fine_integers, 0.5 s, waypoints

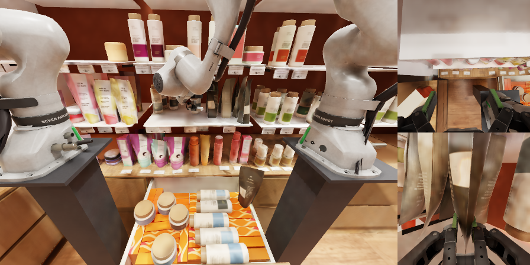R 350 -88 712, 75 -63 -19, 61 77 -17, 25. L 137 683 956, 49 -1 -87, 1 -100 2, 91. Camera -427 -3 851, 89 -3 -46, -2 -100 1
35045,-8790,71164,4699,17409,-6311,2467,13652,68295,95649,30248,293,7861,9071

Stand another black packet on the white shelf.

35211,-8891,71511,4670,17452,-6321,23,13652,68293,95649,30249,291,7861,9080
